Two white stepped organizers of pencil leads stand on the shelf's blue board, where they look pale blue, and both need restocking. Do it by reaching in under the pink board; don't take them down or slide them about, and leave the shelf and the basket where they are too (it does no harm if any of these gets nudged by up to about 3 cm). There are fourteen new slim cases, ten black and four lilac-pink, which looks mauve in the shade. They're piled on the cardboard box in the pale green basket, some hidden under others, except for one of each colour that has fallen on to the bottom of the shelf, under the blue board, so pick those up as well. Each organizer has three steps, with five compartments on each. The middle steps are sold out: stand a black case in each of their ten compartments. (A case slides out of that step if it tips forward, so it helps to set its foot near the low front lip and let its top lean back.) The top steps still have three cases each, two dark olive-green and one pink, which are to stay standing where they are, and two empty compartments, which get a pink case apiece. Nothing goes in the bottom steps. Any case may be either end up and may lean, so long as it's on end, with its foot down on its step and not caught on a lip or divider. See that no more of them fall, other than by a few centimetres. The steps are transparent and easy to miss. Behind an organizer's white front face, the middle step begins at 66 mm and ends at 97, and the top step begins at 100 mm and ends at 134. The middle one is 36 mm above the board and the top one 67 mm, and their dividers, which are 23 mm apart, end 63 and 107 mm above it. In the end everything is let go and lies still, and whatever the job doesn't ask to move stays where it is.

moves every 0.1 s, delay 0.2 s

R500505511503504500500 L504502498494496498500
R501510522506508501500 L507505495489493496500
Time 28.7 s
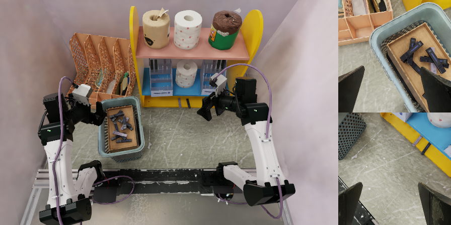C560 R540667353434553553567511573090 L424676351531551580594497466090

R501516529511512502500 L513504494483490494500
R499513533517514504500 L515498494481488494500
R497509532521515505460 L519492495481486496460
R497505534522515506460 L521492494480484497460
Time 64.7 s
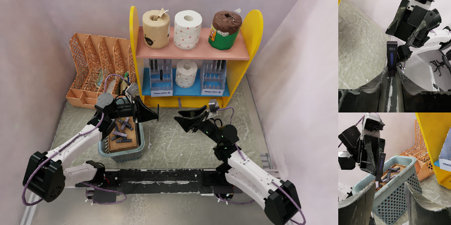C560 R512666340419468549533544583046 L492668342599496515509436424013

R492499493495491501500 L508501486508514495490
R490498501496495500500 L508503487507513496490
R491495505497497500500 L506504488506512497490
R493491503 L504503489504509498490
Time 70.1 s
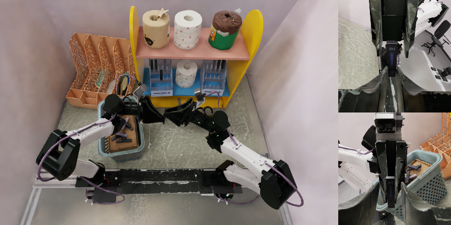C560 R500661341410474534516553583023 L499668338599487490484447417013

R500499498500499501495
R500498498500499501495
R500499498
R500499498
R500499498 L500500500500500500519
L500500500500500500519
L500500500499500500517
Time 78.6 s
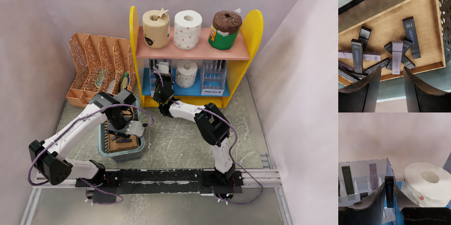C560 R502672414519479596597490479012 L447697333510599500477502403035

L499503499
hold
hold
hold
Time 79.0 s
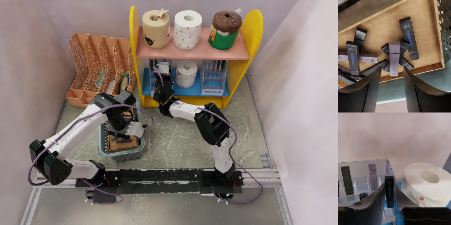C560 R502672414519479596597490478012 L447698332509600498477500403035

R499505500499500499490 L499500500500500500472
R498511501498500498490 L500499500500500500472
R498518501496500496490 L500500500500500500481
R497522502495500495490 L500500500500500500495
R497523501495500494490 L499493500503500498495
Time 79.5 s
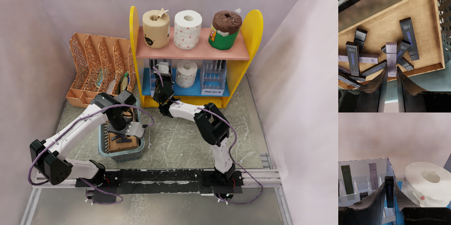C560 R502673415519480596597489479012 L447698332509600498476500403013

R497524500494500494490 L499486500507500496495
R498518499496500496490 L499480500509500493490
R500513498497500497490 L500476500511500492490
R500508497 L500475501511500492490
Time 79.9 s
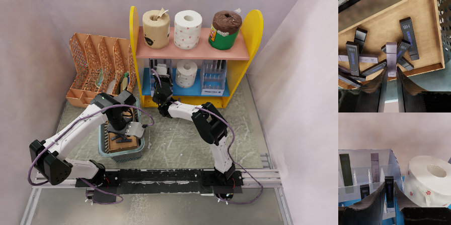C560 R501678415518483597597485479012 L447698332509600498476501403013

R500507497 L501477502510500493490
R500507497 L502480503509499494490
R500507497 L502480503508500494490
R500507497 L502479503508500494490
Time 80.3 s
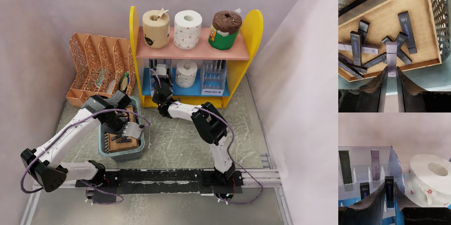C560 R501680416518484597596483479012 L446693331515599506476510403013

R501506498 L501478503509499494490
R501504498 L501478502509499494490
R501502499 L501481501507499495490
L501484502506499496490
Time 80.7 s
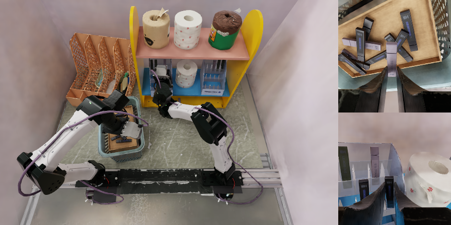C560 R501681415518484597596482479012 L446691332517598510477514404013

L501487502504499497490
L500488502504499497490
L500488502504499497490
L501488502504499497490
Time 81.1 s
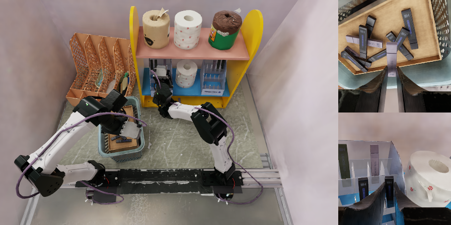C560 R501682415518485597596481480012 L446689331519597512477517404013

L501490501503500498490
L500493500
L499498499
hold
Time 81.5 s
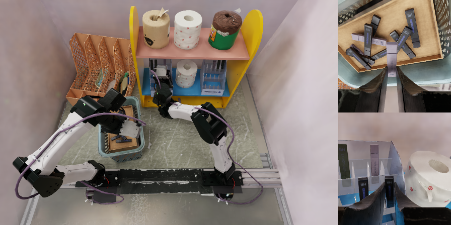C560 R501682415518485597596481480012 L446687332522596515477520405012

hold
hold
R500499500500500500514 L504496500501498495490
R500499500500500500507 L508490500502497489490
R500496500501500501506 L516486500502496482490
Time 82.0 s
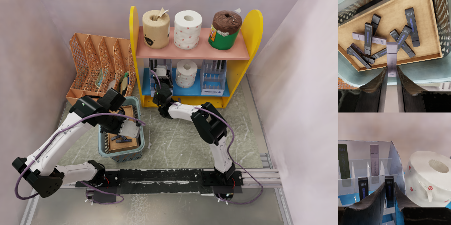C560 R501682415518485597596481480013 L446686332522596515477520405012

R501492500 L523482502501495476490
R501489500502500502500 L532481504499495472490
R501486500502500502500 L538481506498496470490
R499482490503498502500 L545481506496498468490
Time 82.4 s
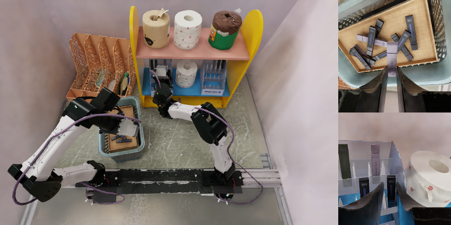C560 R501682415518485597596481480019 L448684331531593517482524404012

R497477481503497503500 L550479506495500468490
R494473468503493503500 L553479506494502468490
R489465458504490504500 L553479506493503469490
R490465464504491504500 L543484506494503476490
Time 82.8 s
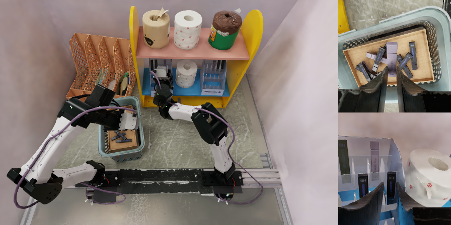C560 R501683413516486598596480481019 L458678331557581516493524403012

R491469464505487505500 L542485506492503476490
R493477463504483505500 L543487506490503475490
R495484461504478505500 L545486506488504473490
R493478462505474508500 L545486506486505472490
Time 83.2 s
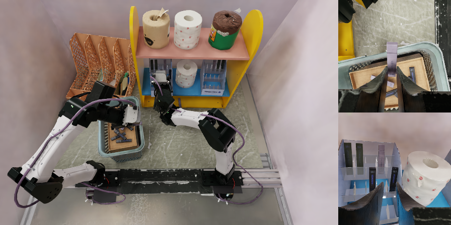C560 R499676403509484598598482488019 L468673332572568512496522402012

R492475466506472511500 L542486506485507472490
R492477467506471511500 L538486506484508473490
R491481466505470511527 L535485505484512474490
R491483463505469510527 L533484504483514475490
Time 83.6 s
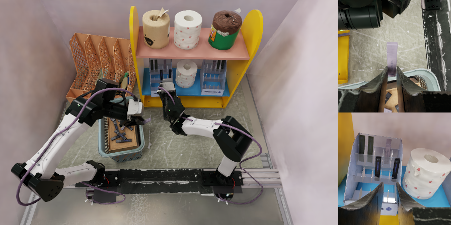C560 R501674390488483598598485510019 L480669333588547502497510401013

R494481460505469511520 L529486503486515479490
R497480457505470511500 L526489502488515483490
R497480453506470511500 L517494501493510489490
R498481450506471510500 L510499501496506494490
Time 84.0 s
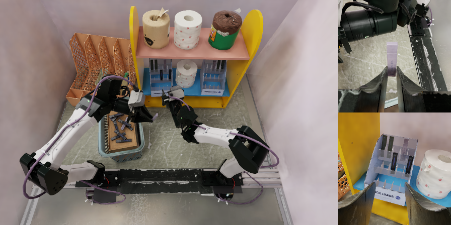C560 R501673379463480591593491536046 L488665335595527488488498401013

R496484463505478508500 L505502500498504497490
R496483463505478509500 L503504500498503498490
R497483461505478509500 L503505500498502499490
R499487464504480508500 L503506501
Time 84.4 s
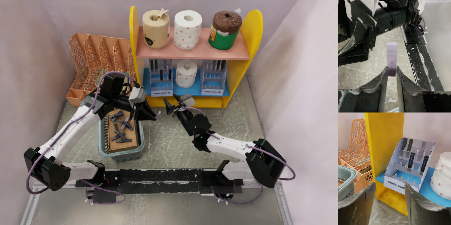C560 R502670366445474579582497557046 L491662335596521482483496402012

R502482459505479510500 L503506501
R503480457505478511500 L502506501
R503486466504483508500 L502506501
R503484463505481509500 L501504500
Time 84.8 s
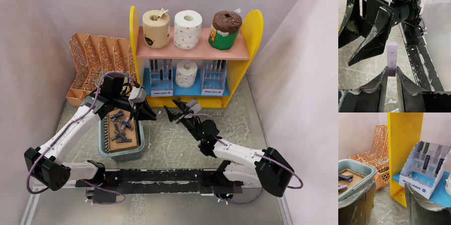C560 R503669356433469567571500571046 L491662335596520482482496402012

R503484460505478509500
R504488456504474508500
R504485455504473508500
R501484462504477507500
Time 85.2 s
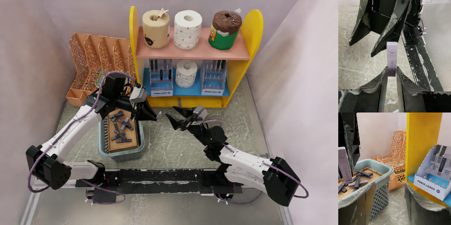C560 R505668346424463554557503582046 L492664336596520481482494402012

R499488466502478505500
R499491471501480504500
R500491475501482503500
R501491479501486503500
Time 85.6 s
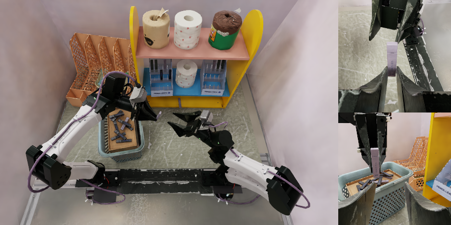C560 R506665336417458537539504592046 L492664336596520481481494402012

R498490486501490502500
R496489493501494502500
R495489499501497502500
R494487502501498502500
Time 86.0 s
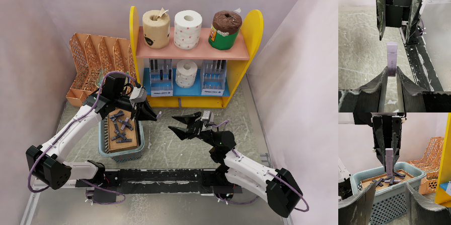C560 R506664331414457527527505596046 L492664336596520481481494402012

R494482503502499503500
R495480503503499503500
R496480501503499504500
R498481499504499504500
